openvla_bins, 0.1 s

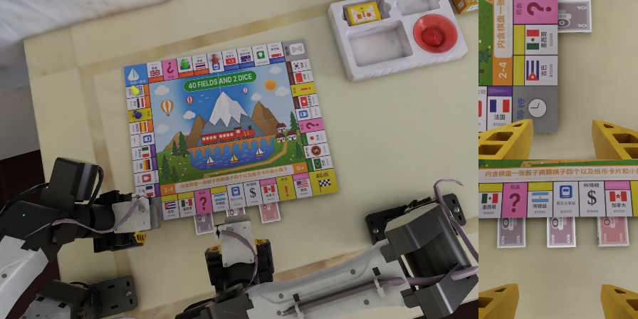R -1 165 692, -5 -32 95, 99 -16 0, 59. L -198 124 733, 48 16 86, 16 95 -26, 43. Camera 813, -3 -22 -98

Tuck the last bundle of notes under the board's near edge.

128 128 128 128 128 128 162 128 128 128 127 128 128 118
